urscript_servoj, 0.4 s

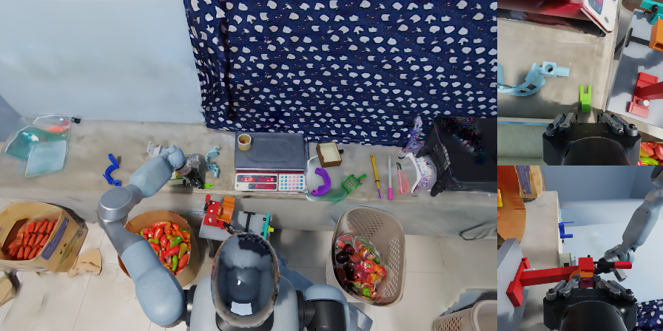R joints -61 62 -21 93 -72 6 30, 373 113 65, 59 79 14, -2 -16 99, 22. L joints -29 -49 82 -61 -39 18 56, 591 245 16, 6 -29 -95, -98 -19 -1, 30. Camera -88 -12 1334, 52 2 -85, 4 -100 0
servoj([-1.0589, 1.0902, -0.3630, 1.6231, -1.2615, 0.0993, 0.5183]) # right
rq_move(201) # right
servoj([-0.5025, -0.8593, 1.4281, -1.0663, -0.6828, 0.3226, 0.9756]) # left
rq_move(182) # left

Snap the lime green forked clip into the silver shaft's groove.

rq_move(255) # right
servoj([-0.5000, -0.8639, 1.4263, -1.0536, -0.6885, 0.3154, 0.9864]) # left
rq_move(255) # left
